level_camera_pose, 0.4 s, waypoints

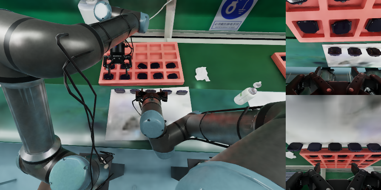R 31 626 343, 3 65 76, -100 0 4, 87. L -145 624 433, -3 64 -77, 100 0 -3, 88. Camera 745, -2 89 45, 100 2 0
R508656336503565576400500504087 L464656358497564423600500497088

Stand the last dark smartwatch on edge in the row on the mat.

R508656336503564576400500504088
